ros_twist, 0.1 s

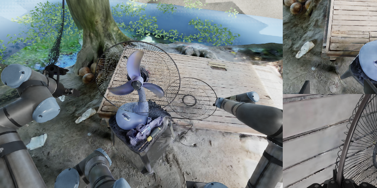R 669 -589 101, 35 38 -86, 17 88 45, 5. L 366 406 508, 47 0 -88, 1 -100 0, 87. Camera -55 1 1068, 63 4 -77, 8 -100 1

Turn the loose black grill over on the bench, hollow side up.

right_twist: {linear: {x: 0.001, y: 0.001, z: -0.034}, angular: {x: -0.01, y: -0.02, z: 0.02}}
right_gripper: {position: 0.000}
left_twist: {linear: {x: 0.000, y: 0.000, z: 0.000}, angular: {x: 0.00, y: 0.00, z: 0.00}}
left_gripper: {position: 0.088}
